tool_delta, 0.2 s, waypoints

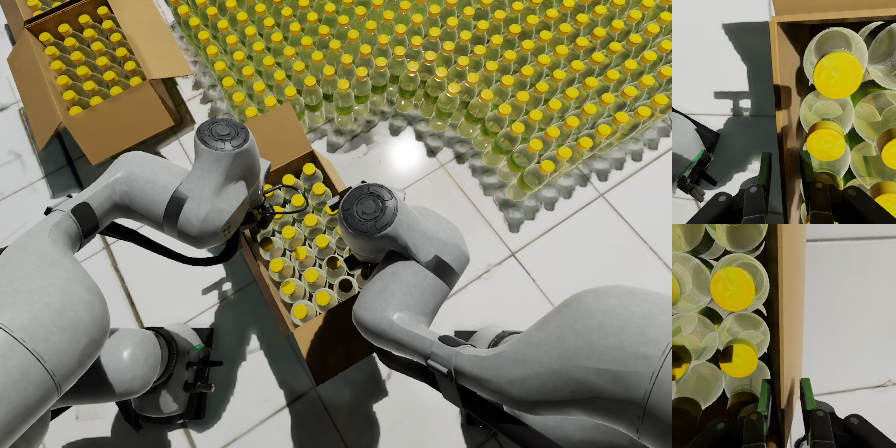R 60 744 154, 10 99 4, 86 -11 50, 28. L -225 749 191, -17 97 -18, 85 24 47, 29. Camera 929, -4 96 28, 100 4 0

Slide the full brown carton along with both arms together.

R506496509500502502501 L499501508500500500499
